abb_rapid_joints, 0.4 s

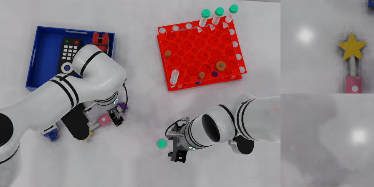R joints 106 94 -32 84 -8 12 -243, 282 -49 58, -2 19 -98, -100 5 3, 34. L joints -74 -107 -32 -37 -84 67 12, 370 105 26, -3 -1 -100, 82 58 -3, 41. Camera 172 31 932, 27 0 -96, 0 -100 0
T_ROB_R: MoveAbsJ [106.3,94.5,-32.5,83.6,-7.9,12.0,-242.8], vmax, fine, tool0;
T_ROB_R: g_MoveTo 34.0;
T_ROB_L: MoveAbsJ [-74.1,-106.7,-31.7,-36.9,-84.3,66.8,12.1], vmax, fine, tool0;
T_ROB_L: g_MoveTo 41.0;

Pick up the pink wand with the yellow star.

T_ROB_R: g_MoveTo 34.9;
T_ROB_L: MoveAbsJ [-73.7,-108.5,-31.5,-34.0,-84.0,65.5,13.6], vmax, fine, tool0;
T_ROB_L: g_MoveTo 37.0;
